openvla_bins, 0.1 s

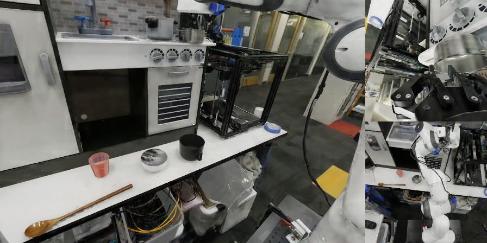R 83 -406 747, 14 30 94, -96 -19 21, 35. Camera 585, 8 -87 -48

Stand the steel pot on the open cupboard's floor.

128 130 132 128 128 128 101
